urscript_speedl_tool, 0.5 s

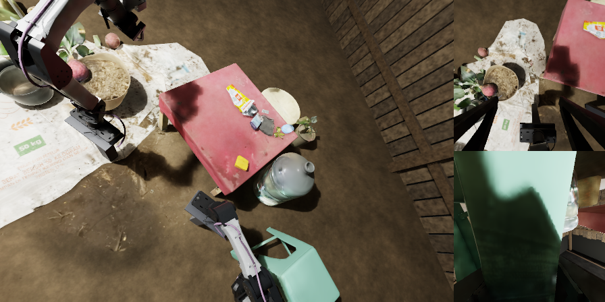R 524 1030 -125, 76 19 62, -60 -17 78, 45. L -173 582 681, 25 88 41, 84 1 -55, 90. Camera 1264, 30 88 38, 95 -32 0

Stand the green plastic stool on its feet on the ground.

speedl(in_tool([0.023, -0.007, 0.004, 0.00, 0.00, -0.01]), a=5) # right
rq_move(255) # right
speedl(in_tool([0.000, 0.000, 0.000, 0.00, 0.00, 0.00]), a=5) # left
rq_move(0) # left
